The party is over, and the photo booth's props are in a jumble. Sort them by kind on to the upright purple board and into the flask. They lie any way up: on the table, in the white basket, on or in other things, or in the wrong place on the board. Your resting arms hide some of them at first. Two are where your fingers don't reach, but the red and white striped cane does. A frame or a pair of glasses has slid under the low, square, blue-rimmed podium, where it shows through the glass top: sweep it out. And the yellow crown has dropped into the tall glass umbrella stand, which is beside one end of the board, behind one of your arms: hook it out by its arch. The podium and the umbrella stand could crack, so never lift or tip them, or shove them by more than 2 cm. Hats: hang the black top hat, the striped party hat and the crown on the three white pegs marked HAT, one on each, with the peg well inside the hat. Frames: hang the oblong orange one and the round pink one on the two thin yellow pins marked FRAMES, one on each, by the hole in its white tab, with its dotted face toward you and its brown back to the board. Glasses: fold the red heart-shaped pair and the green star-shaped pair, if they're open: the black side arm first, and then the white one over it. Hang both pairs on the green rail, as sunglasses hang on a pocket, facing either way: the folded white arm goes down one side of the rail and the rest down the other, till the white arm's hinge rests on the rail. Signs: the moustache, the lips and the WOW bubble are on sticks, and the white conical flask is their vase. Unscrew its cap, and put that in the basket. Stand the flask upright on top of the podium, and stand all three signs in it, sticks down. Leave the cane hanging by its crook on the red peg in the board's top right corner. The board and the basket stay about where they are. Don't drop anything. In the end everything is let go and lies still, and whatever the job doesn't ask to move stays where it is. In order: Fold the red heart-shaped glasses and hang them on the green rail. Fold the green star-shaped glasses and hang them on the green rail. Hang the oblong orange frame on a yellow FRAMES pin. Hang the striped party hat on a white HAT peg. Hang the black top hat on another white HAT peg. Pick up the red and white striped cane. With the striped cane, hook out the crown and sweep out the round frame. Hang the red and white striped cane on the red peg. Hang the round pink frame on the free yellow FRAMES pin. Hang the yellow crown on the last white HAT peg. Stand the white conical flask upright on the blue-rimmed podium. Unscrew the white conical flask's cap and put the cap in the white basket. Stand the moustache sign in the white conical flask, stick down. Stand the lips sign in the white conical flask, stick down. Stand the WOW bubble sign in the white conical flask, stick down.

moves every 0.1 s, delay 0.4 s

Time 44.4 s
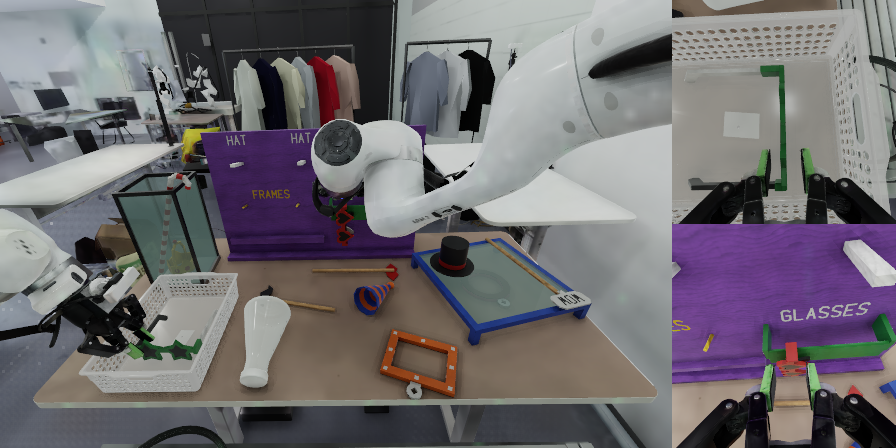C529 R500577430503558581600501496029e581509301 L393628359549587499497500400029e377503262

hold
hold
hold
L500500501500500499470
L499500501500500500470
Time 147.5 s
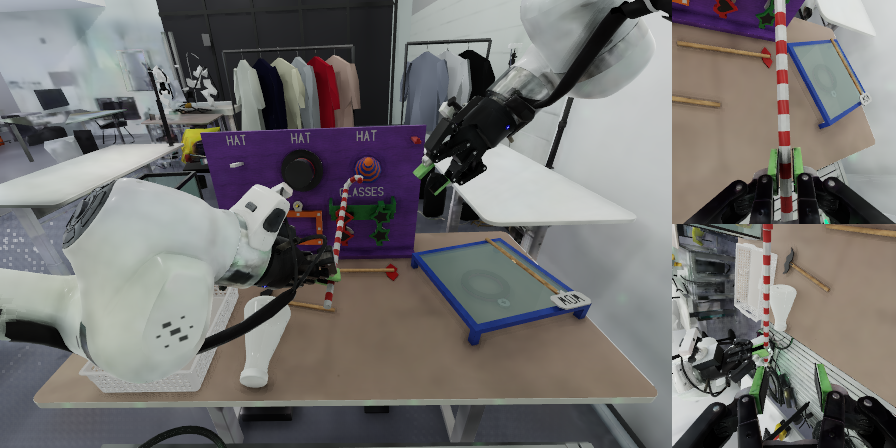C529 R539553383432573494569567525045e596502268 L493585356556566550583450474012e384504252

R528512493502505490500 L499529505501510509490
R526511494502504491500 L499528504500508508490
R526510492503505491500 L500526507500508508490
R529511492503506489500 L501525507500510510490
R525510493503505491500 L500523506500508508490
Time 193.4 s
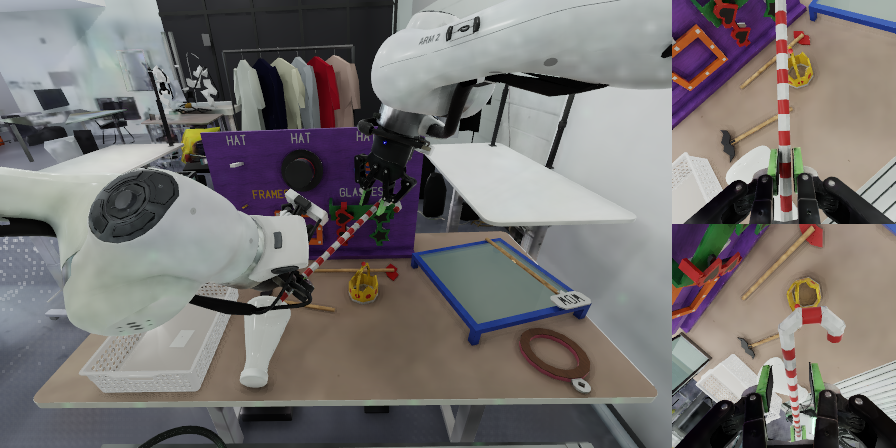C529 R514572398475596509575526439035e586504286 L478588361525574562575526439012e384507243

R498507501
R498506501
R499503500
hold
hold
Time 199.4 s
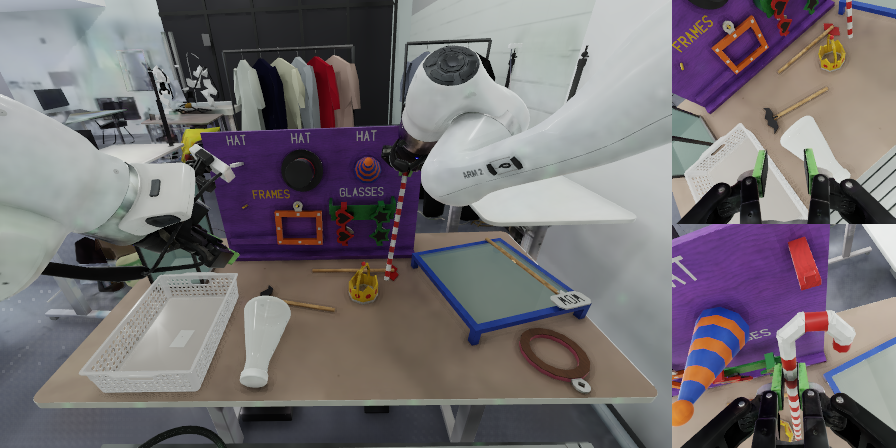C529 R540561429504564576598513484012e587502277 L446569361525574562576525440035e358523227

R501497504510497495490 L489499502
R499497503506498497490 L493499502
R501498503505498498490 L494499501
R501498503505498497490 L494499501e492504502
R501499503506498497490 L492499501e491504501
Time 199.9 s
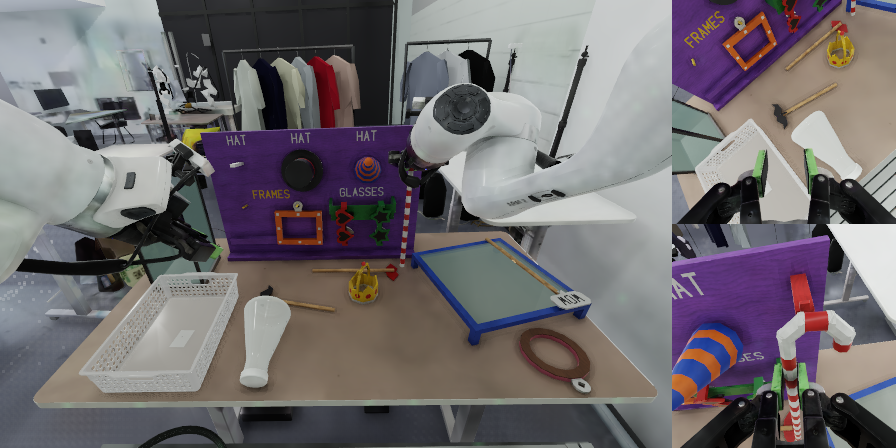C529 R542559433505547588600502494012e587503278 L439568363525574562576525440035e356525226

R500498503506498497490 L494498500
R500498504506497497490 L494498500
R501499503505498498490 L494499501
R500500502 L497500501
hold
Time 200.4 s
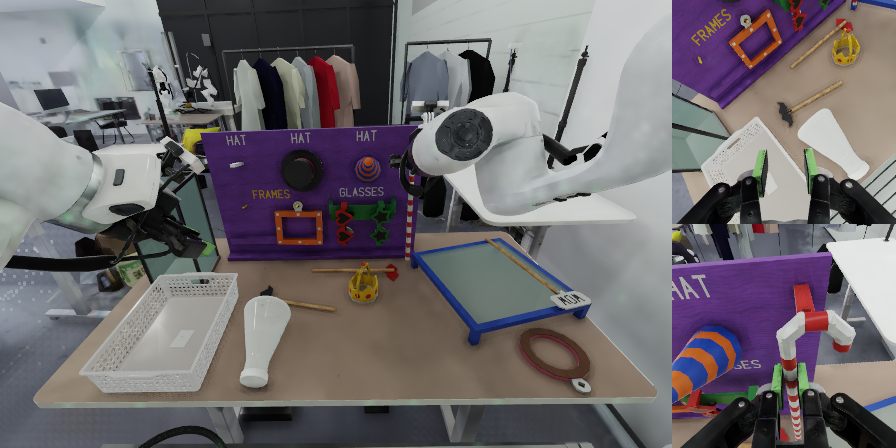C529 R543558434504538592600497497012e587503278 L436567364525574562576525440035e354526226

R498499501
hold
hold
hold
hold
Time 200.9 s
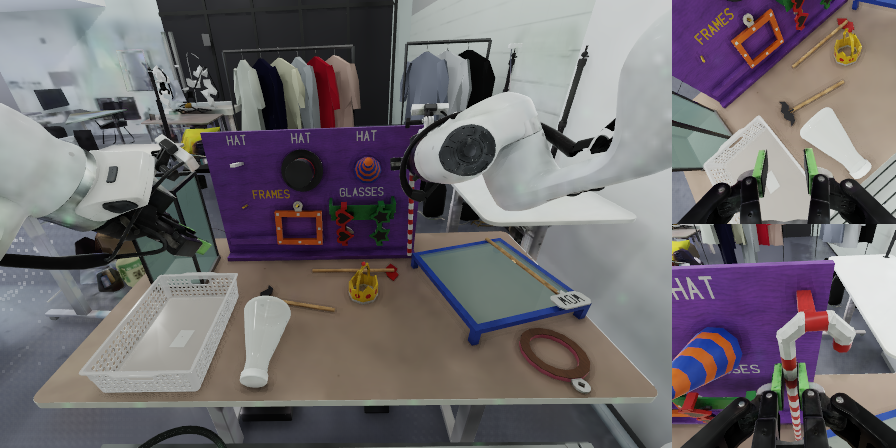C529 R543558434503534594600495499012e587503280 L435567364525574562576525440035e354527225

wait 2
R501501506499500499490
R502501512499499499490
R502502517499499498490
R502501517
R501500516500499498490
R501499516
R501500510
R501500509501500499490
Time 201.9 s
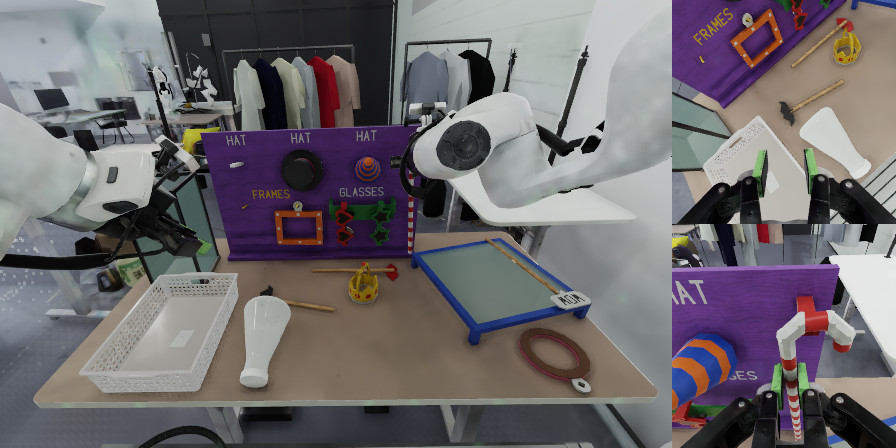C529 R544558440503535594600493499012e589503284 L435567364525574562575525439035e354527226

R501500508
R500500510500500499490
R500503508
R501503505500500498490
R501503503
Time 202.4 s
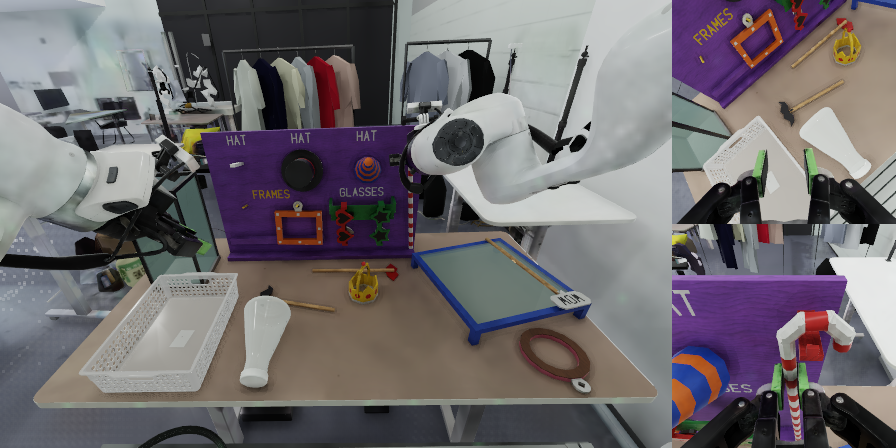C529 R544558446503534594600491500012e590505290 L435567364525574562575525439035e354527226

R500505502
R500506501
R500505501500500499490
R501503500
R502502500
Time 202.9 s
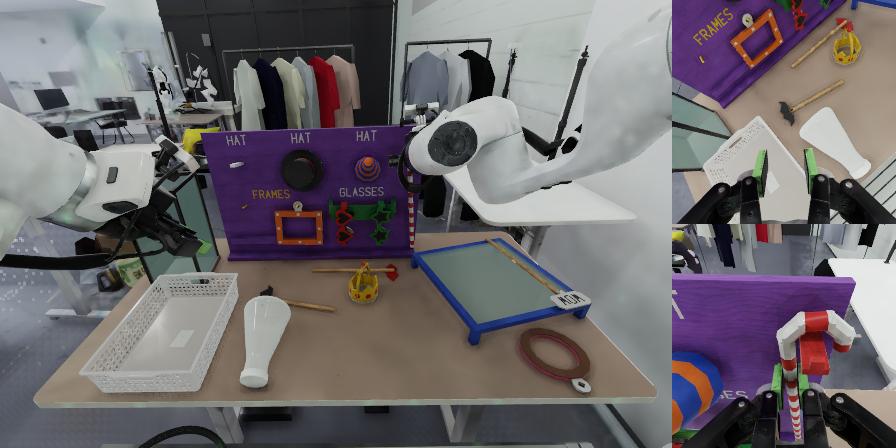C529 R545560449504535594599490500012e591505294 L435567364525574562575525439035e354527226

R502502500
R502502500
R502502500500500500524
R502502500500500500524
R501502500500500500523
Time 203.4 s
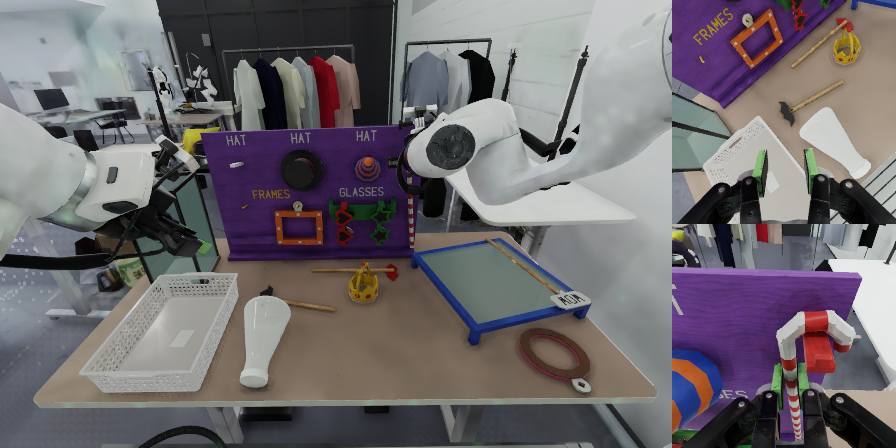C529 R544561449504535594599489500012e591506294 L435567364525574562575525439035e354527226

R498498500501499500515
R498497500501499500506
R500499499
hold
hold
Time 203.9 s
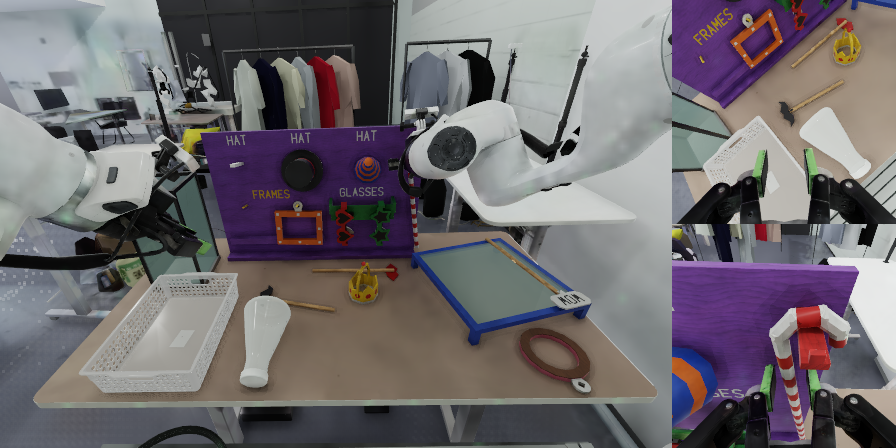C529 R545562449504535594599489500036e592506294 L435567364525574562575525439035e354527226

hold
hold
hold
hold
hold
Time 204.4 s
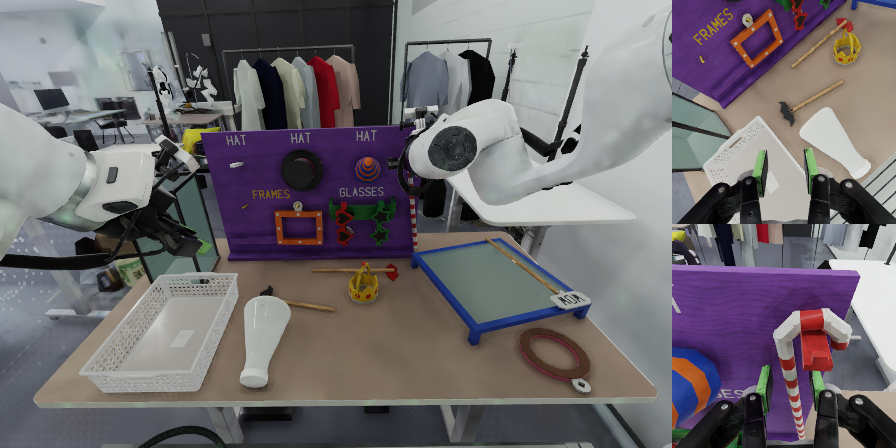C529 R545561449504534594599489500035e591505292 L435567364525574562575525439035e353527226

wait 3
R499495486 L501500502501502501510
R499490472 L503500504502505501510
R500491476 L503500503501503500507
R503496477498501500510 L504501504501503500500
R504501475496500500510 L504499504502503501500
R505496470497500500508 L504499505501503500500
R512502472495501500500 L503500504501503500500
R519517478490501500500 L503499504501504500500
R524523479488500501500 L503500504501504500500
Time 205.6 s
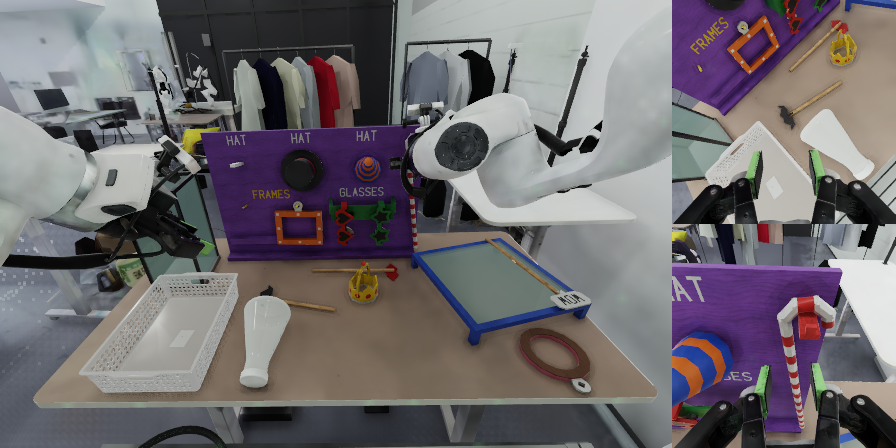C529 R545559437503536593599489501045e588503281 L436567365528573563571528435046e352526227

R513510485493500501500 L502500503
R512511484493500500500 L503500504501502500500
R516516482491500500500 L503499504501503501500
R524521476489500500500 L504500505501503501500
R515512482493499500500 L502499503
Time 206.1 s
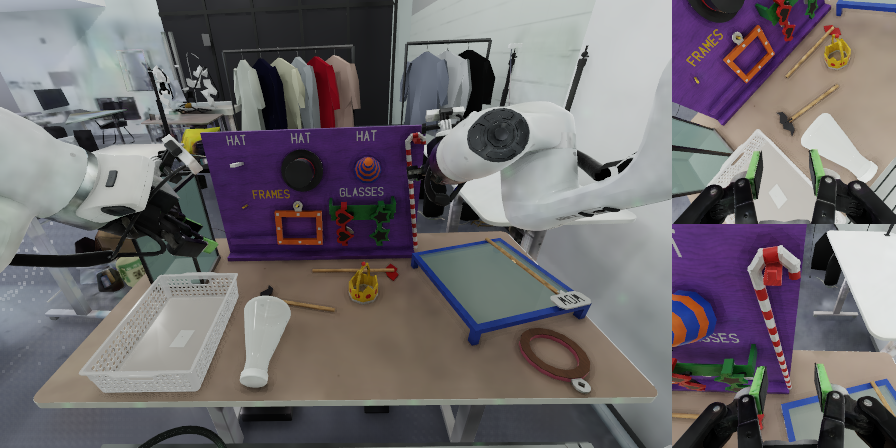C529 R553563424504547588599490501045e587502269 L437567367532572562567529432046e351525230

R513512484493499501500 L502499503501502500500e495499507
R518516483491500501500 L502499504501503500500e493499509
R523521476489500500500 L504499504501504500500
R514512483492500500500 L503499503
R513512484492500500500 L502500504501502500500
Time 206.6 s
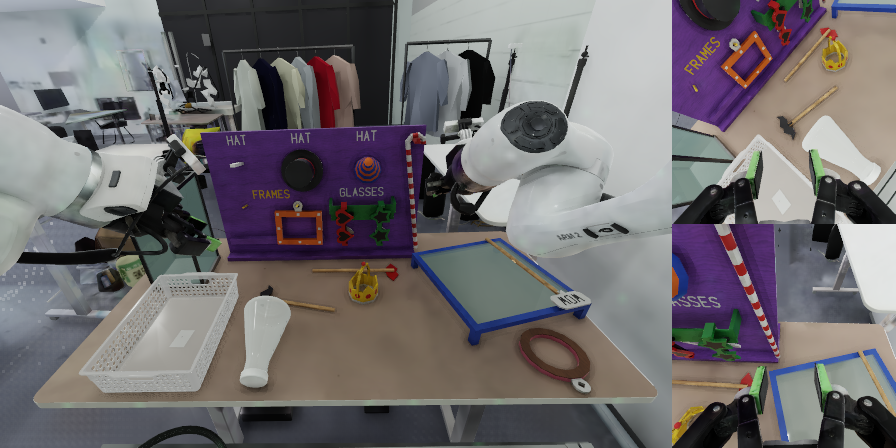C529 R561571416503559581599490503045e591502261 L438566368533571562564532430046e350524232

R518516482491499500500 L502500504502503500500
R522520476489499501500 L503500505501504500500
R514512483493499501500 L503500503
R513512484492500500500 L503499504501502501500
R516516482491500500500 L503499504502502501500
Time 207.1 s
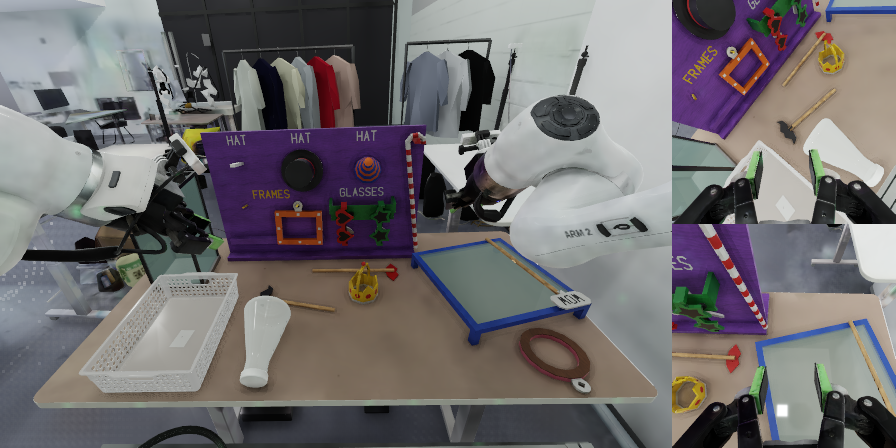C529 R571580407504571570600491504045e598503256 L440566369537570561559533427046e348524235

R522519476489500501500 L503500504501503500500
R514511484493499501500 L502500503e495499508
R513513484493499501500 L502499503501503500500
R516516482491499501500 L503499504501503501500
R522520476489499501500 L503500504501503500500
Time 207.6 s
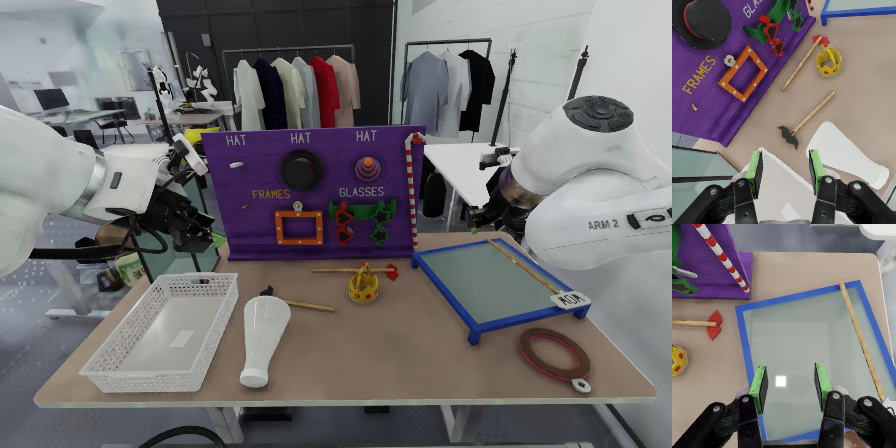C529 R581587397503581558600493505045e605504251 L441566371539569561556535425046e347523238

R514511484493499500500 L502500504
R512512484493500500500 L502499503501502500500
R516516481491500501500 L502499504501503501500
R523519476489499501500 L504499505501504501500
R515511485493499501500 L503500504
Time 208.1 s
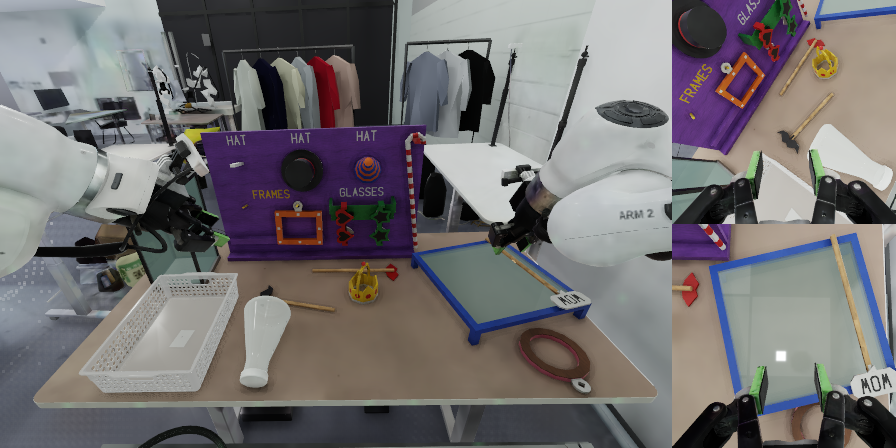C529 R590595387502589546600494506045e610506247 L442566372543568560552536422046e345523241

R512512485493500501500 L503499503501502500500
R516515481491499501500 L502499504502502500500
R523519476489499501500 L503500505501503500500
R515511485493500501500 L503501503e495500509
R512511485493500500500 L503499503501503500500
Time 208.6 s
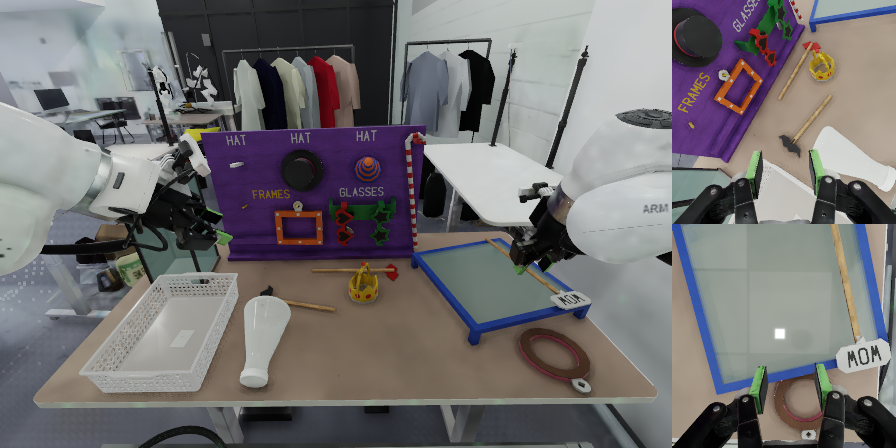C529 R598602379502594533600496506045e612507245 L443566373545567559547538420046e344522244

R516515481491499500500 L502498504501503501500
R522519478490499501500 L502499504501503500500
R515512487493499501500 L501499504
R510510489494500501500 L502500503501502500500
R510509489494500500500 L502500503
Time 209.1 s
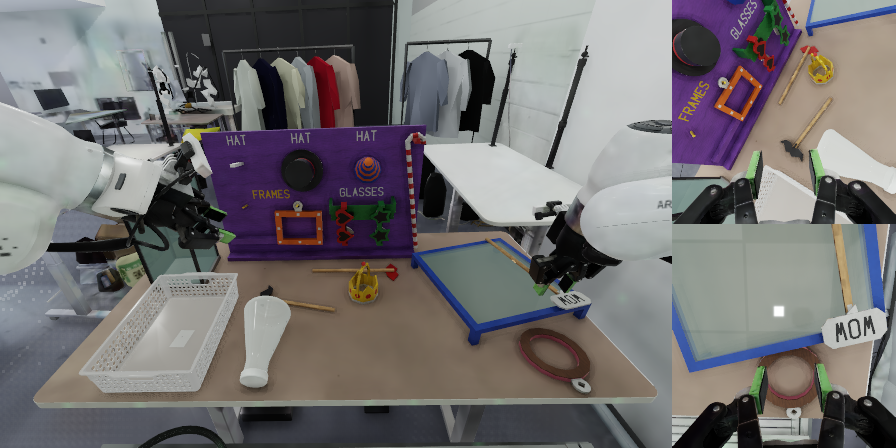C529 R608611368502599517600497507045e613507245 L445566375548566558543540419046e342522247

R512509489495500501500 L502499503501502500500
R509506492496499501500 L501499503
R506505493497499500500 L501500502
R505505495497500500500 L501500502500501501500
R505504496497500500500 L501500502
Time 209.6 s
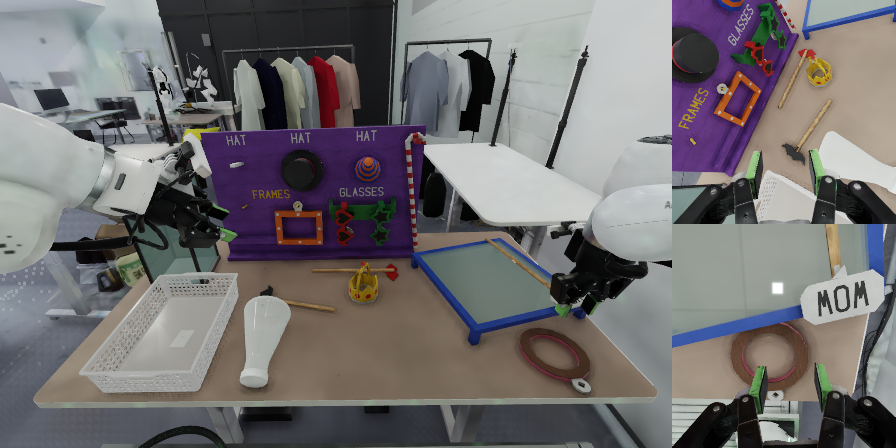C529 R615617361501600506600499507045e613507246 L446566376550566557540541418046e341522249

R506504495 L501499502
R505503496498499500500
R505504495497499500500 L501500501500501500500
R503503497
R502501500
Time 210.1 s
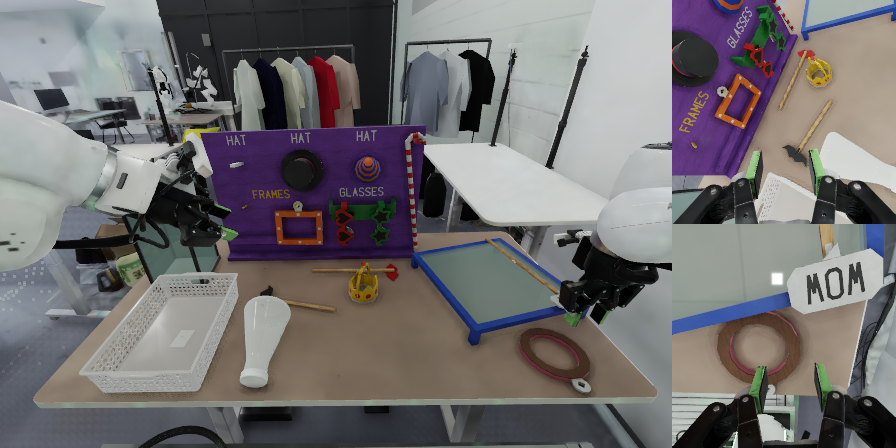C529 R618619359500600502600499507045e613506248 L446565376550566556539541418046e341522250

hold
hold
hold
R500514500
R499525500500499501500
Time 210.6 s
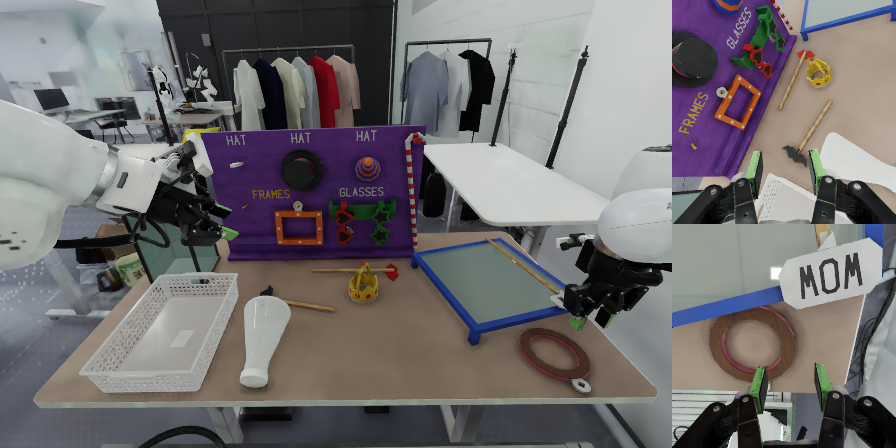C529 R619620357501600499600499508045e612506249 L446565376550566556538541417046e341522251

R498530500
R498519501501499501500
R499513501
R500513501
R499513500
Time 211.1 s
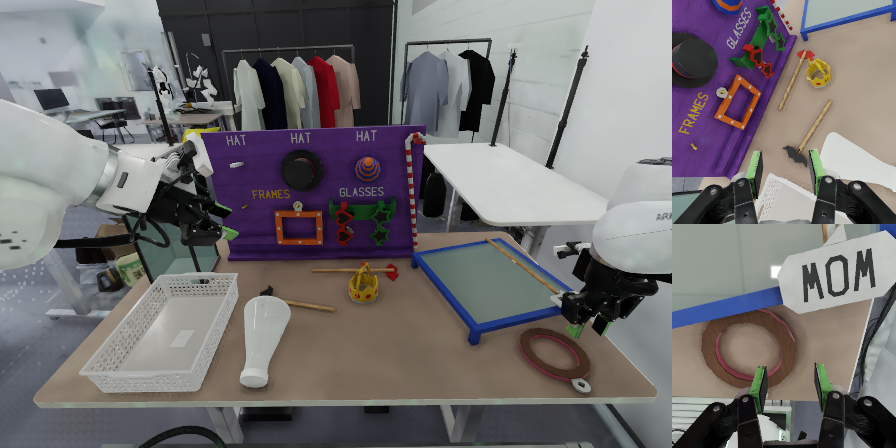C529 R619628357500600499600500509045e612505253 L446565377550566556538541417046e341522251

R499510501
R499505501
R500505501
R499506500
R499508500
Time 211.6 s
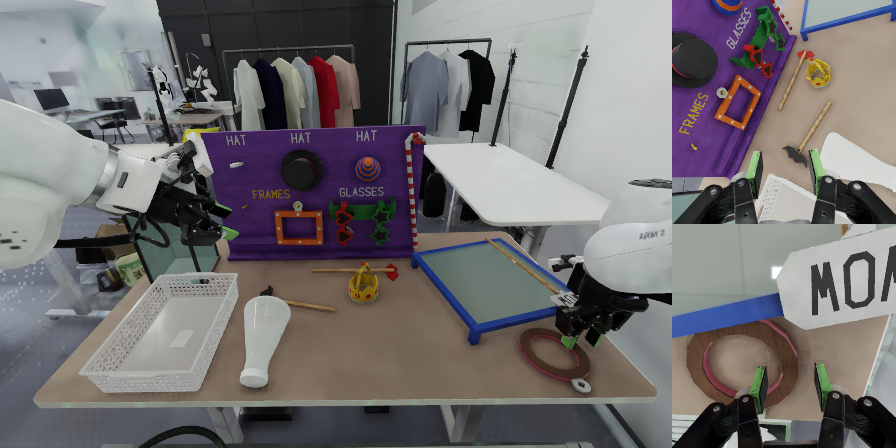C529 R619634357500600499600500509045e611504258 L446565377550566556538541417046e341522251

R499509500
R499506501
R499503501
hold
hold
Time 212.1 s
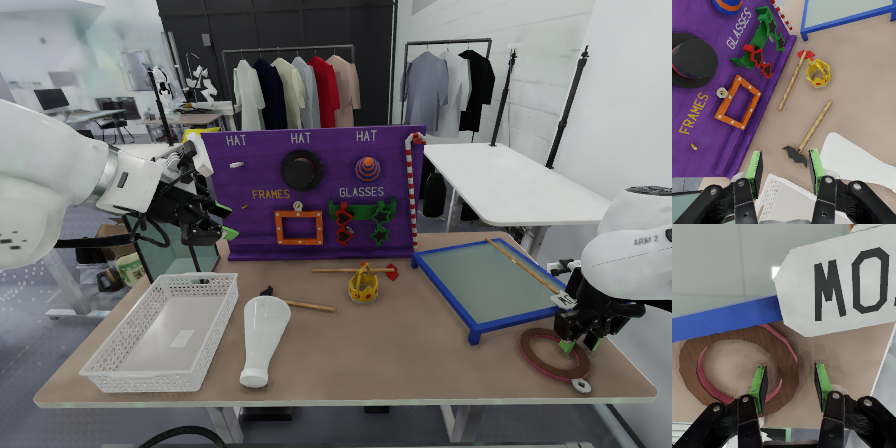C529 R619637357500600499600500509045e611503261 L446565377551566556538541417046e341522251

hold
R500500500500500500460
R500500500500500500460
R500500500500500500460
R500500500500500500466
R500500500500500500476
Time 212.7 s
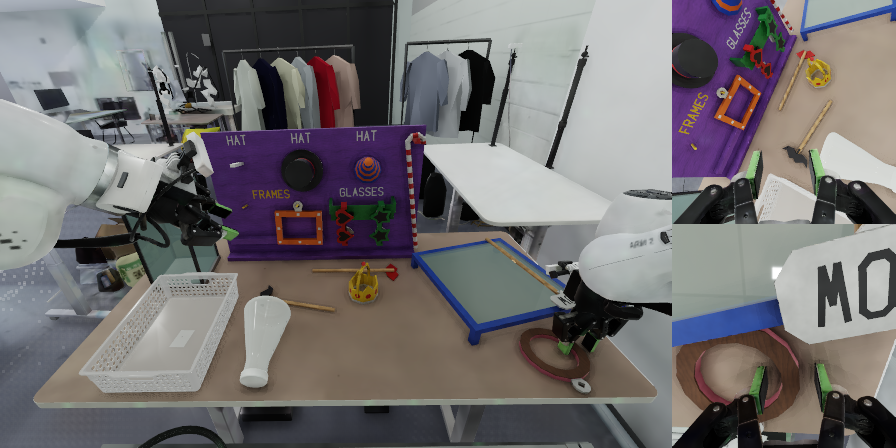C529 R619637357500600499600500509043e610503262 L446565377551566556538541417046e341522251

R500500500500500500481
R500500500500500500481
R500500500500500500481
hold
hold
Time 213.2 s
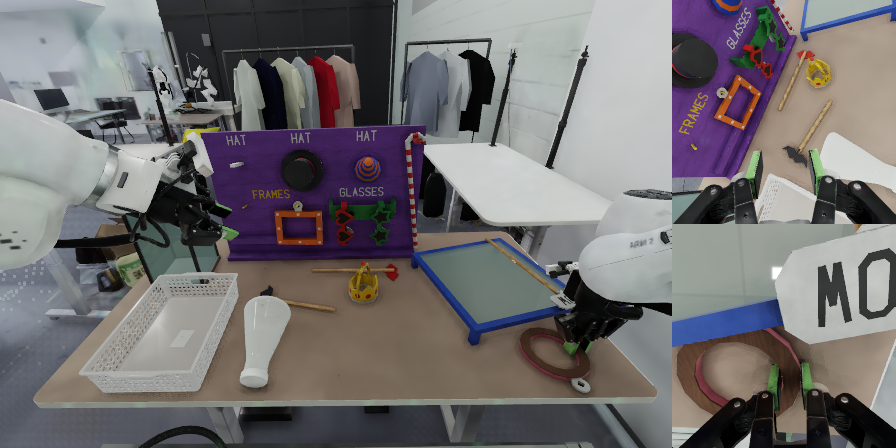C529 R619637357500600499600500509018e611504259 L446565377551566556538541417046e341521252

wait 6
R501488494 L504501500
R503475488 L508501501
R499465486498501500490 L512502501
R494466489497502500490 L511501502
R480476491492504502490 L510500501
R472482488488507504490 L509500501
R478489489490506503490 L507500501
R479489490490506502490 L506501501
R475489485488507504490 L507500501
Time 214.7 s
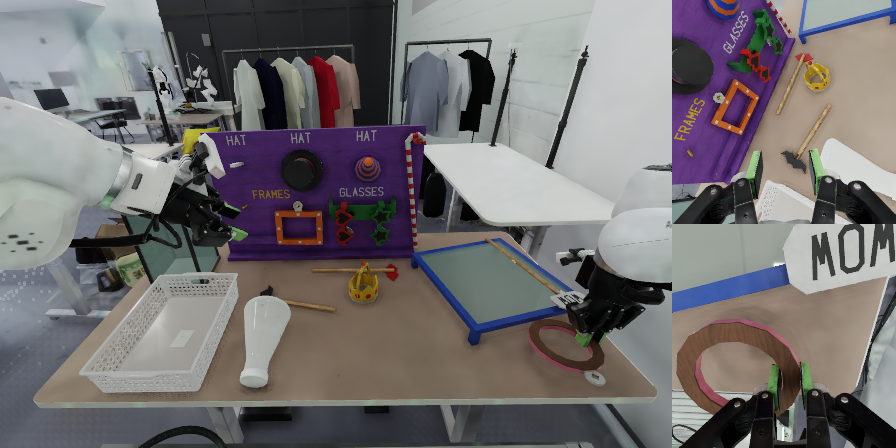C529 R615624352497600495600503506018e612506249 L451566377551566556538542417046e344519254

R475487488489505503490 L507500500
R476487491490506503490 L508500501
R474488486489508503490 L508501501
R476489487490506503490 L507501501
R476488489490506503490 L507501501
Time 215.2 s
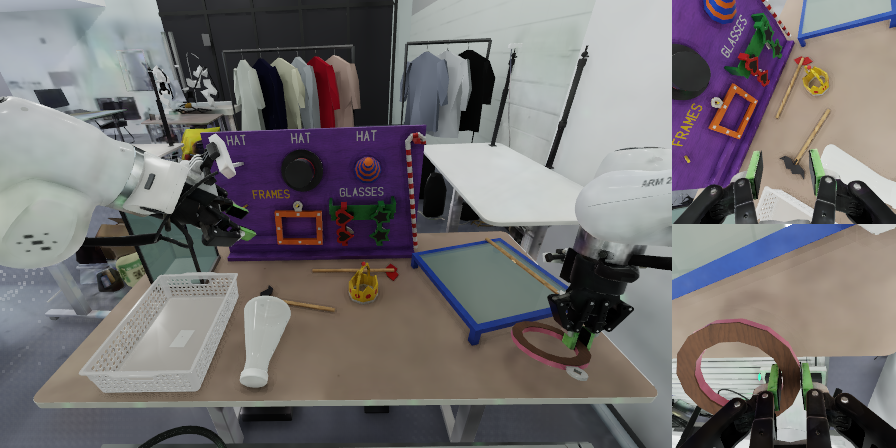C529 R602618345489596475599509494018e611505252 L455567378551566556538542417046e346516256

R473488487487507504490 L507500501
R476489490489505503490 L507500500
R475489494489506503490 L508500501
R472487492488508504490 L508500501
R478488494490506503490 L507501501
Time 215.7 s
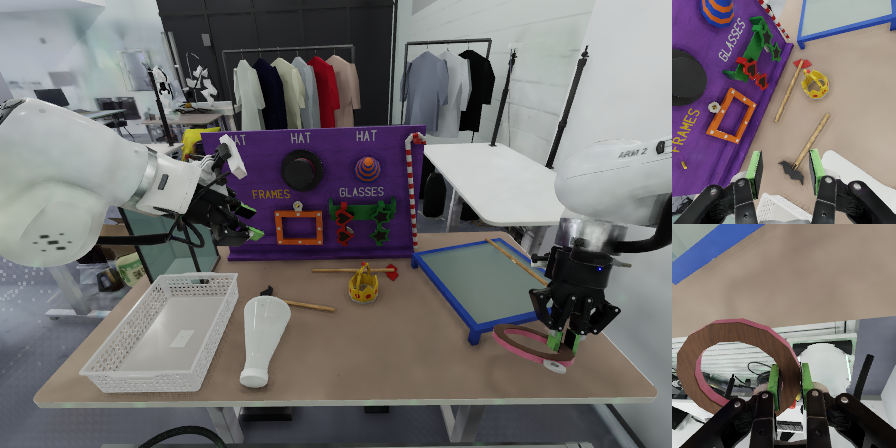C529 R589613338479589459597514479018e610504257 L458567378551566556538542417046e350514258

R476489499490506503490 L507501501
R471488498487508504490 L508500501
R477490499490505503490 L507500500
R477491503490505503490 L508501501
R472487502487508504490 L508500501
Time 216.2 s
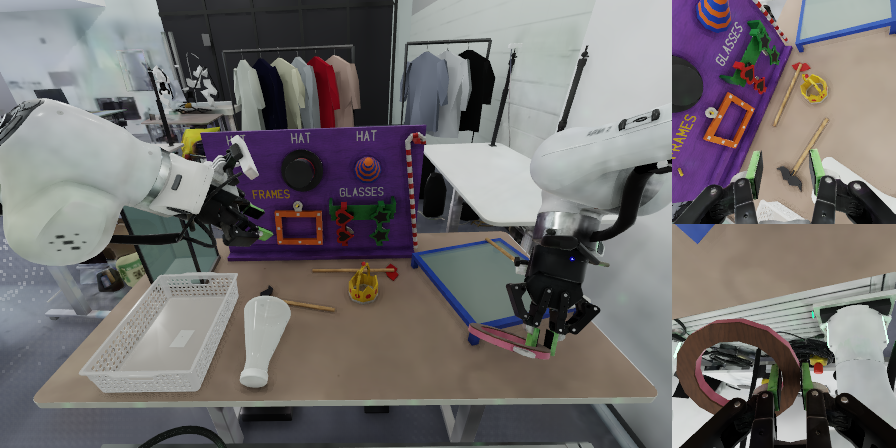C529 R576608334468578446593514466018e607503265 L462568379551566556538542417046e353512260

R478490503490506503490 L507500501
R477492506490505503490 L507500501
R471487503488508504490 L507501501
R478489503490506504490 L507501500
R478492505490505503490 L508501501
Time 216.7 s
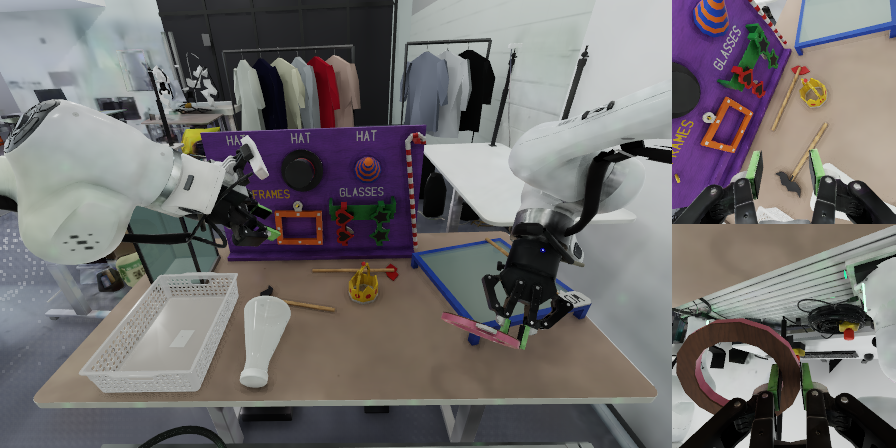C529 R563603335457563436587511453018e603502275 L466568379551566556538542417046e356510262

R472487503487507504490 L508500501
R477490504490505503490 L507500501
R477493508491505503490 L507500501
R473488509488508504490 L507500501
R477490508489506504490 L507501500
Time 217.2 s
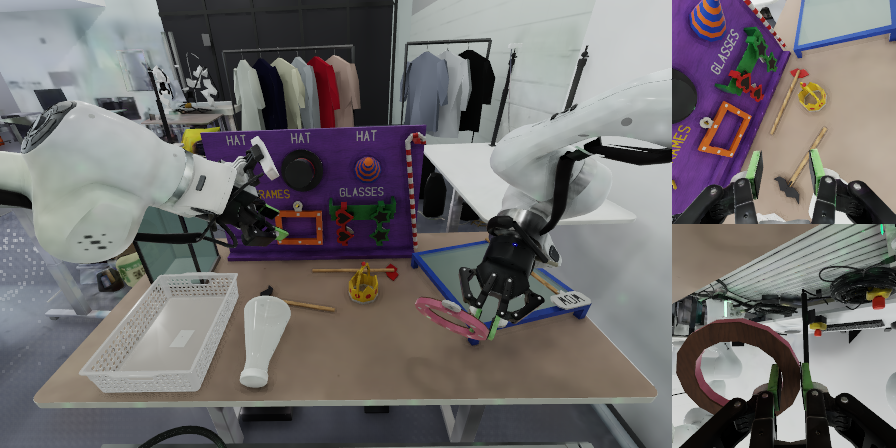C529 R549597336444546431580506440018e598503284 L469568380551566556538542417046e359508264

R478493511490505503490 L508501500
R474489515488506503490 L507500501
R477489514490506503490 L507500501
R477493516490505504490 L507501501
R475490518489506504490 L508501501
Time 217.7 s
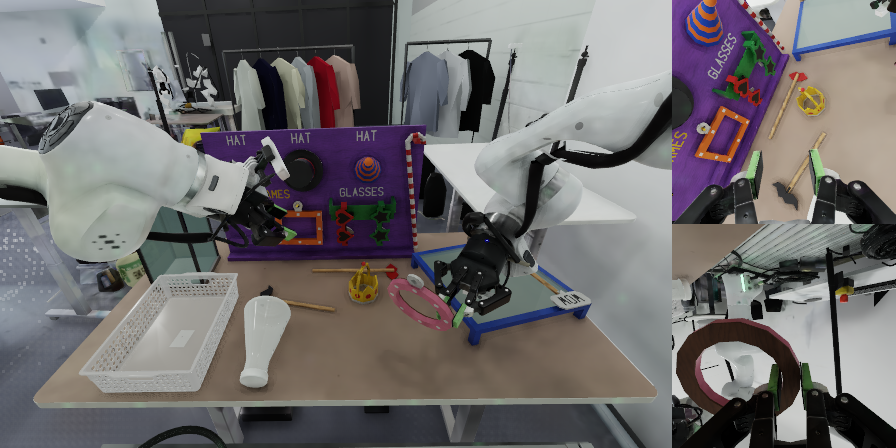C529 R537594341435531431573499431018e593505293 L473569380551566556538542417046e362507266

R476491519489505504490 L507500500
R476492519490505503490 L507500501
R475489520488507504490 L507500501
R477490519489506504490 L507501501
R477492519489506504490 L508501501
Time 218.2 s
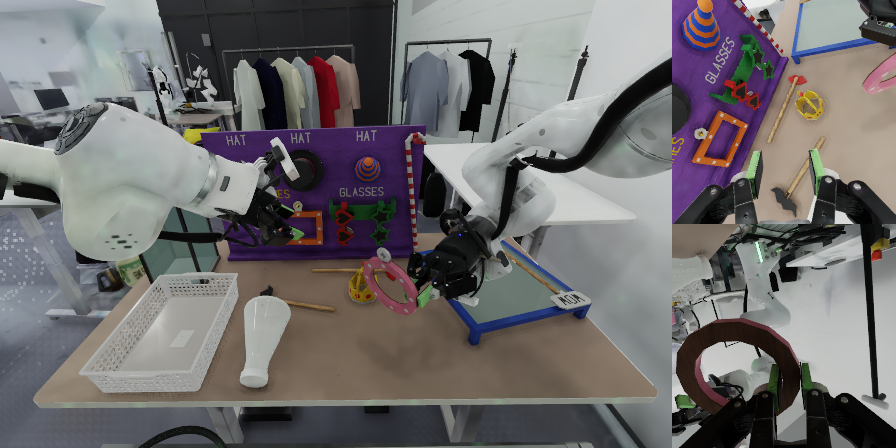C529 R524589349426513434565490425018e588509302 L476569381551566556538542417046e365506267

R476491519489506504490 L507501501
R478490518490506504490 L507500501
R488494510494502502490 L505500500
R490495509495502501490 L503500500
R490493509495502502490 L503500500
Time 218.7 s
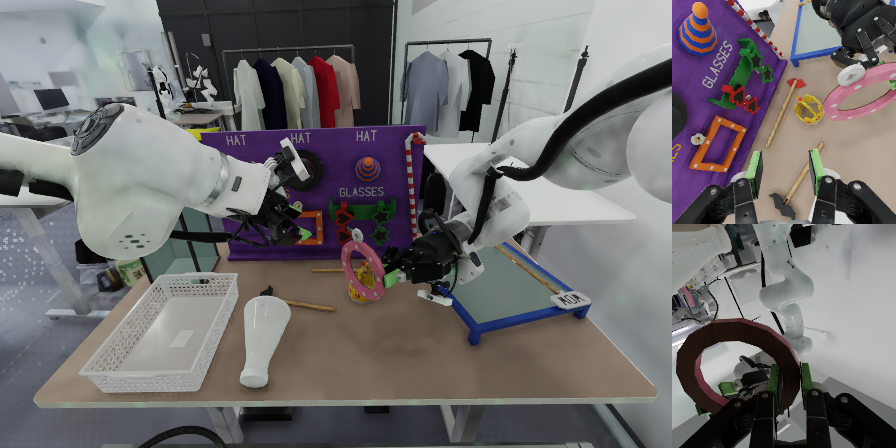C529 R511585359418495443556478420018e584513309 L480570381551566556538542417046e368505269

R488495509495503502490 L503500500
R490498507496502502490 L504500500
R493496506497502501490 L502500500
R494496505497501501490 L502500500
R495497504497501501490
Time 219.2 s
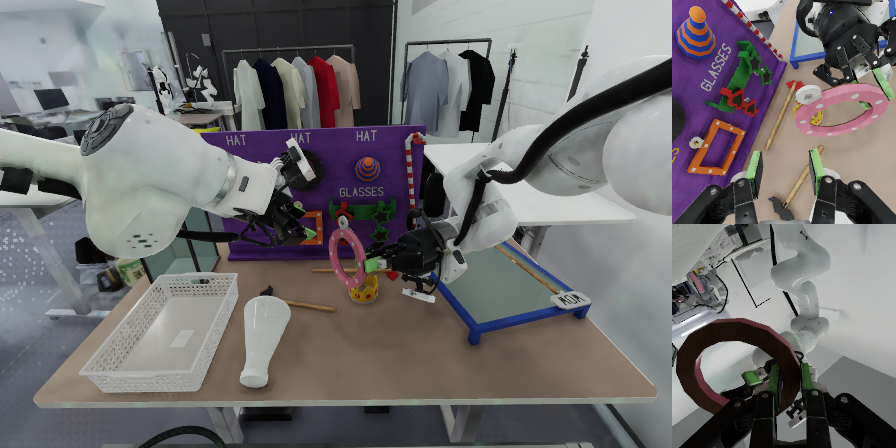C529 R504583365415487449553472420018e582515312 L482570382551566556538542417046e370504270

R494498505497501501490 L502500500
R494497505497501501490 L502500500
R496497503 L502500500
R498498501
hold
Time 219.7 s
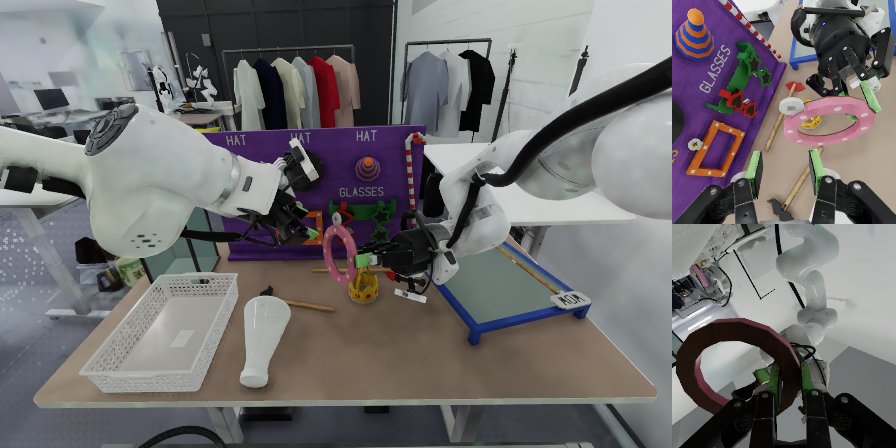C529 R501582367414483452551469419018e581516313 L482570382551566556538542417046e371504270

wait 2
L505507506
L510514512
L510513511
L508509509
L505505506
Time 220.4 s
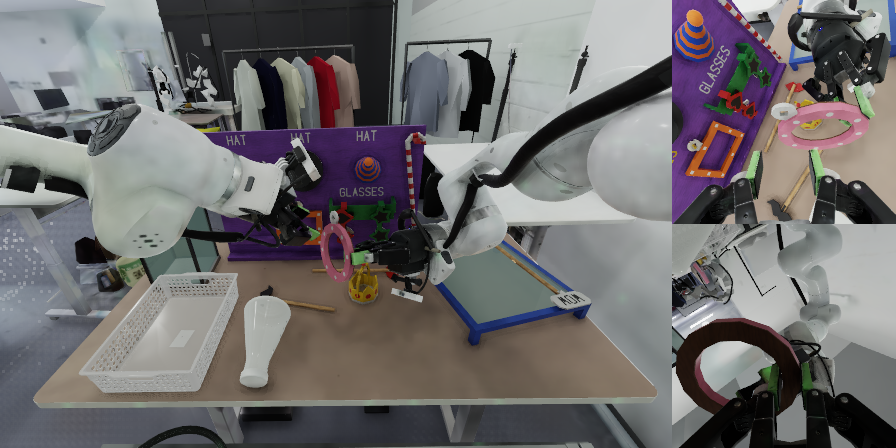C529 R500581368414482453550468420018e580517314 L483571382550566556538541417046e373503271

L505507506
L507507506
L505505505
L503504505
L503503502
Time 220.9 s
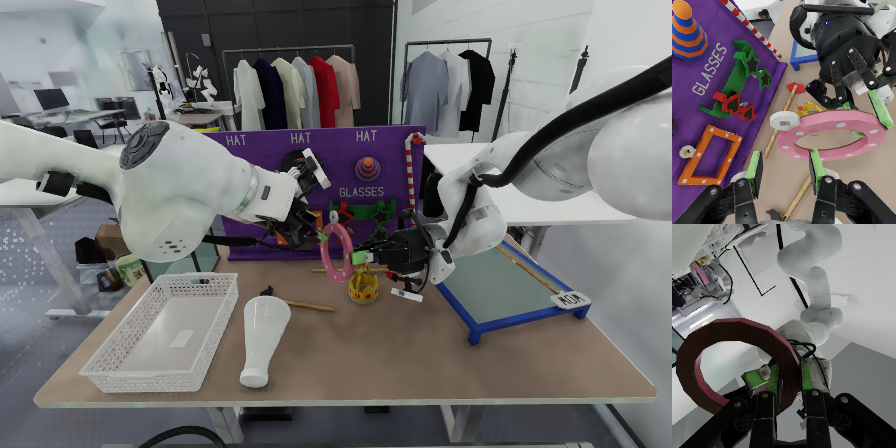C529 R500581368414482453550468420018e581517314 L487577387550566556538542417046e380502276

L502503503
L503503503
L504505504
L505504504
L502502503
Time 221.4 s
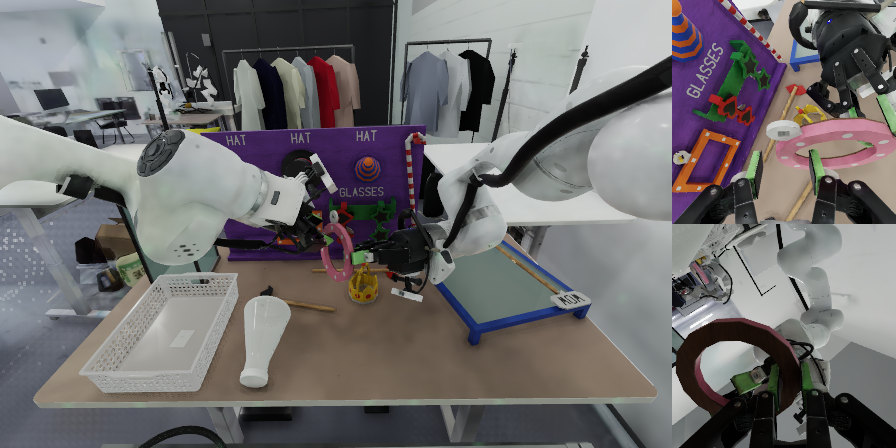C529 R500581368414482453550468420018e581517314 L489579389550566556538541417046e384502279

hold
hold
hold
L500500499500501499460
L500500499500501499460
